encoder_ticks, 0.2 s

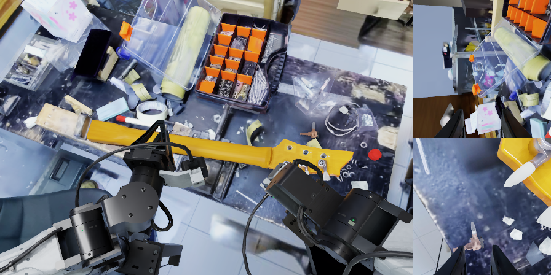R joints 60 86 59 -54 11 0, 172 -78 106, 25 5 -97, 83 -52 19, 22. L joints -54 37 20 -4 -55 70, 242 214 219, 98 5 -20, -19 -7 -98, 30. Camera 70 40 721, 32 16 -93, 20 -97 -10
2731,3023,2723,1435,2174,2048,22,1439,2465,2278,2006,1423,2842,30

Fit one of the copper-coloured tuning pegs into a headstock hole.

2736,3007,2638,1500,2179,1958,22,1411,2463,2217,2175,1404,2984,30
